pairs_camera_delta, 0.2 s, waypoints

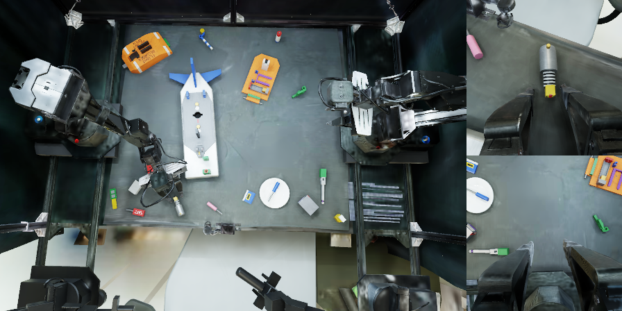R 255 -105 748, -47 15 87, 2 -98 18, 33. L -191 135 937, 30 84 45, -91 39 -11, 29. Camera 963, 0 -18 -98

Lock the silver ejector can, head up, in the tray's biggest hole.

R: position x=+0 y=+0 z=+0 rotation rx=+0.0 ry=-0.1 rz=+0.1 grip=+1 | L: position x=-2 y=+1 z=+0 rotation rx=+0.0 ry=+0.1 rz=+0.5 grip=-1
